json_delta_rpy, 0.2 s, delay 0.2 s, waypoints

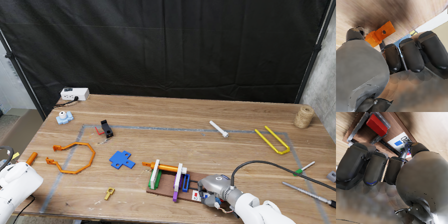R 379 -69 19, 8 9 -99, -99 -9 -9, 0, tips -63 -159 224, -63 -162 224, -31 -138 134, -12 -143 127, 7 -146 125. L 440 665 14, 17 -1 -98, 7 100 0, 40, tips -54 147 221, -55 198 221, -18 147 127, 0 152 117, 17 159 112. Camera -65 50 836, 75 2 -66, 4 -100 1

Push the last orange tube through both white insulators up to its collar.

{"right": {"position": {"x": -6.0, "y": 0.2, "z": -5.8}, "rotation": {"roll": 0.0, "pitch": 1.0, "yaw": 0.5}, "thumb": {"thumb_x": -0.6, "thumb_y": 0.8, "thumb_z": 0.5}, "index": {"index_x": -0.1, "index_y": -0.3, "index_z": 0.2}}, "left": {"position": {"x": -0.7, "y": 2.6, "z": 0.6}, "rotation": {"roll": 0.4, "pitch": 0.1, "yaw": 0.3}, "grip": 0.00, "thumb": {"thumb_x": 3.3, "thumb_y": 6.7, "thumb_z": -1.6}, "index": {"index_x": 2.8, "index_y": -7.8, "index_z": -1.1}, "ring": {"ring_x": 0.0, "ring_y": 0.1, "ring_z": -0.1}}}
